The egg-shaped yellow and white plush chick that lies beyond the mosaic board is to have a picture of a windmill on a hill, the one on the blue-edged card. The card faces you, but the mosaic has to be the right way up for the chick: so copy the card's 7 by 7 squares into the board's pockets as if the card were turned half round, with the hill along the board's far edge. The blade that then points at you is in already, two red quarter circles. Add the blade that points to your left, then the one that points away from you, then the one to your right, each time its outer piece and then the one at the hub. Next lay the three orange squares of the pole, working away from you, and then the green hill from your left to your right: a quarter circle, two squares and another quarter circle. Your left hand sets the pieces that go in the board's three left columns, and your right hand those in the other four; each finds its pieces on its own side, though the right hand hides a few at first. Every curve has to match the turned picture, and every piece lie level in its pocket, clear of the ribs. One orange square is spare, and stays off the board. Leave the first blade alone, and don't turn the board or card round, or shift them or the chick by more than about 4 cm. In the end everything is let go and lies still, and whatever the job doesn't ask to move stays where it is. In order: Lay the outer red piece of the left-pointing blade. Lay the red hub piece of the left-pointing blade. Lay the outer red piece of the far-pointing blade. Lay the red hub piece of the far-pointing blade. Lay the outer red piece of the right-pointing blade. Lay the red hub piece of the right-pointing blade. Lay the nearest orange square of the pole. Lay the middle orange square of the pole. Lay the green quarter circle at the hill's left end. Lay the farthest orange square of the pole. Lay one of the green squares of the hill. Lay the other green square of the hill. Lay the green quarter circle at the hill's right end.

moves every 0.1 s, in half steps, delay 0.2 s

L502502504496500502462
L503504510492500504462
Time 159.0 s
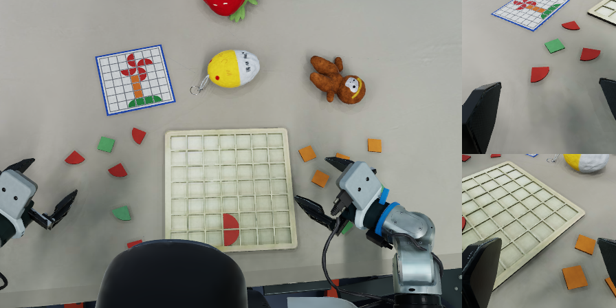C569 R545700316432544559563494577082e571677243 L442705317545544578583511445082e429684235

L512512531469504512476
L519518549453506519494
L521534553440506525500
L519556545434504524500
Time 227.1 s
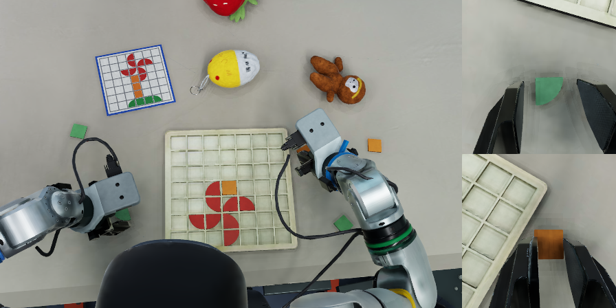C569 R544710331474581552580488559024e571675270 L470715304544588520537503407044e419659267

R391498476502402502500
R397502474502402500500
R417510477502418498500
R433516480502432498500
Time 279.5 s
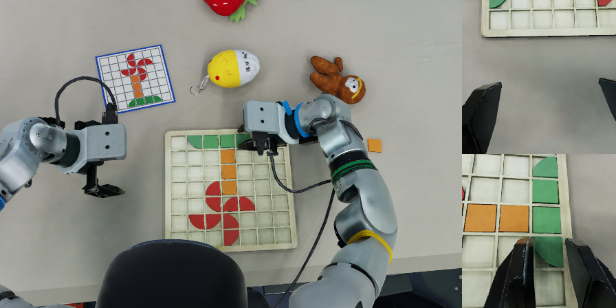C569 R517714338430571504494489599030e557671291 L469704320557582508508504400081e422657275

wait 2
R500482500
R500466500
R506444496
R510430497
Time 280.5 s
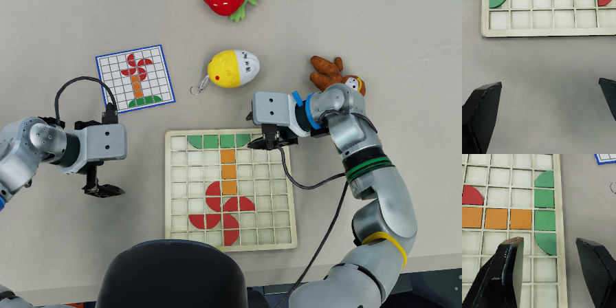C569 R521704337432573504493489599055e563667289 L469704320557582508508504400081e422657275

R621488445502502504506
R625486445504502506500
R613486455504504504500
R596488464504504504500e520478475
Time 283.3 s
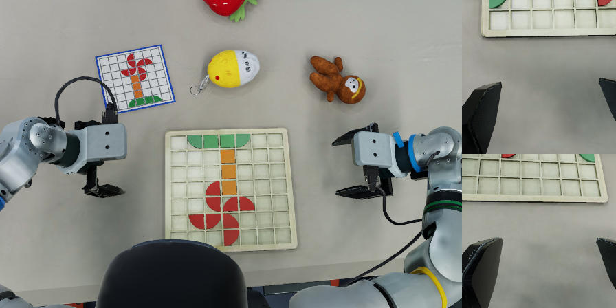C569 R556703321431572506497489599081e575661275 L469704320557582508508504400081e422657275

done
